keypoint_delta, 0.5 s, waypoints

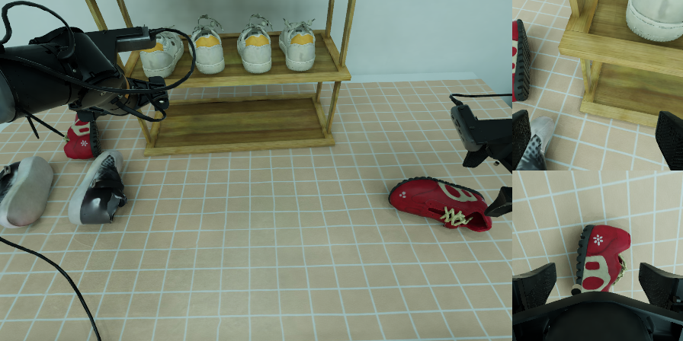R 378 396 326, -7 100 6, -11 5 -99, 98. L -233 303 451, -20 68 71, 97 2 26, 89. Camera 496, -2 73 68, 100 2 0

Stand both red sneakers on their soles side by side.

R500500500501499504499500495 L360544549491538469487533434
